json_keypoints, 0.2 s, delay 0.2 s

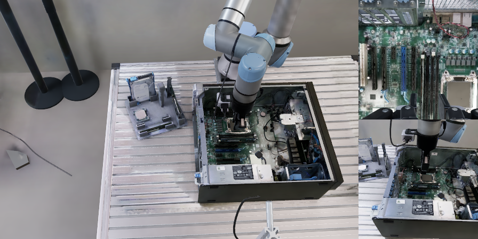R 392 -68 150, 0 0 -100, -100 4 0, 29. Camera 1026 -316 1158, -55 3 -83, 6 100 0
{"arm": {"points": [391.5, -67.8, 270.4, 416.3, -68.6, 150.5, 367.6, -66.8, 150.3]}}

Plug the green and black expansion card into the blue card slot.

{"arm": {"points": [357.9, -156.1, 342.8, 382.5, -156.8, 222.9, 333.8, -155.0, 222.8]}}
